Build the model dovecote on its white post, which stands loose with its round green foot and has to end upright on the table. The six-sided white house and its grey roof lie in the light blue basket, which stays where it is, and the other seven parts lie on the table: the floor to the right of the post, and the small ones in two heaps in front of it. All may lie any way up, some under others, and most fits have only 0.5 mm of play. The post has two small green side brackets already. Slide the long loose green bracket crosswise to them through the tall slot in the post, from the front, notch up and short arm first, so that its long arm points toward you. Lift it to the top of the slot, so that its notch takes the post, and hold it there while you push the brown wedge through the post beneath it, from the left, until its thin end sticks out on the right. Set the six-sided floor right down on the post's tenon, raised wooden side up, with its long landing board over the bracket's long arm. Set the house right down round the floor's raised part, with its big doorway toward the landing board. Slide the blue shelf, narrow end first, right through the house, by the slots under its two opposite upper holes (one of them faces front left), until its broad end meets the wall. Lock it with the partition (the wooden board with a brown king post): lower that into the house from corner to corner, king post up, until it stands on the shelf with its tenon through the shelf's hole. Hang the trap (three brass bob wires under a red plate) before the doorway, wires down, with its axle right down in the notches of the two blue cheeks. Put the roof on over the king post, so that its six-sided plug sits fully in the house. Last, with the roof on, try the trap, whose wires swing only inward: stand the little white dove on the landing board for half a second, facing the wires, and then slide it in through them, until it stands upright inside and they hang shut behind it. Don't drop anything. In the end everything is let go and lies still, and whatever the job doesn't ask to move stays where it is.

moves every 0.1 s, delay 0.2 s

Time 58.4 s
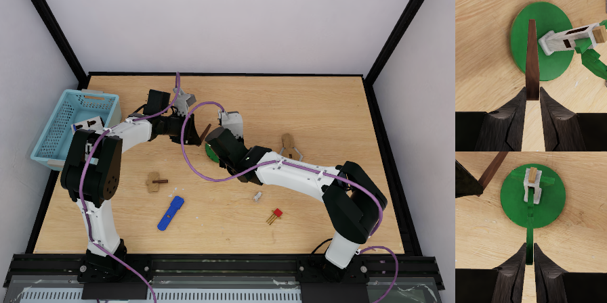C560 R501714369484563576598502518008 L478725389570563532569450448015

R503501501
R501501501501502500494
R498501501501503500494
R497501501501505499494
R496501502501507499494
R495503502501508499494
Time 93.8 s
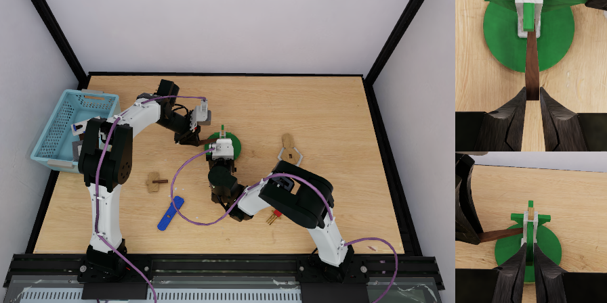C560 R496717377498502600600495502007 L479728389573568498502496400015

L501499502
L501499502
L501499502
L501499502
L501499502
L501500502
L500500502
L500500502
L501500502
L502500502
L503500502
L503501503
L503501503501500502490
L502502503
L502503503
R498500499 L501504502500500503490
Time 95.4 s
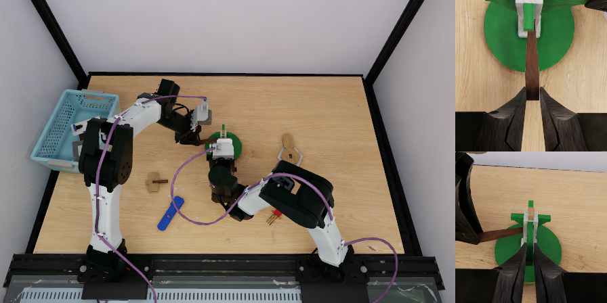C560 R497717378499502600600495501007 L480728390573568499502496400015

R497500499 L501505502500499503490
R497500499 L501505502
R497500499 L501505502
R497500499 L500505502
R497500499 L500505502
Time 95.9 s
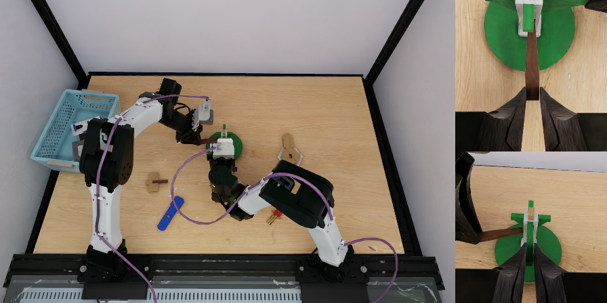C560 R497717378500502600600495500007 L480728390572570499502497400015

R497500499 L500505502
R497500499 L500505502
R497500499 L500505502
R497500499 L500505502
R497500499 L500505502
R497500499 L500505502
R497500499 L500505502
R497500499 L500505502
R497500499 L500505502
R497500499 L499505502498500502490
R497500499 L498505503495500502490
R497500499 L498505503493500502490
R497500499 L499508502491500501490
R497500499 L500513502497500500490
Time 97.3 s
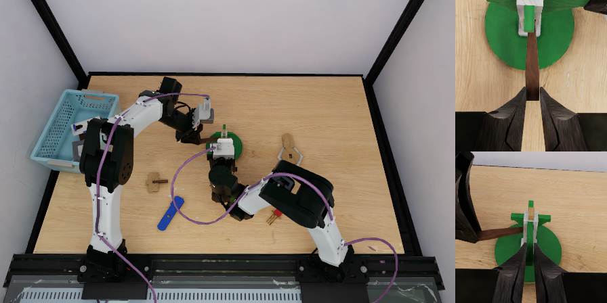C560 R498717378500502600600495500007 L480726390570571498503494400015

R497500499 L501516502503501499490
R497500499 L501517503509501499490
R497500499 L501518503514501499490
R497500499 L501517504513500499490
R497500499 L501516504510500500490
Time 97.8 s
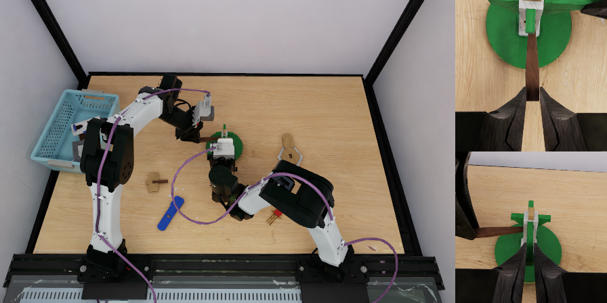C560 R498717378500502600600495500007 L480725390571571499503496400015

R497500499 L501516504502500501490
R497500499 L500515503497500502490
R497500499 L500515503496500502490
R497500499 L500515503496500502490
R497500499 L500517503497500502490
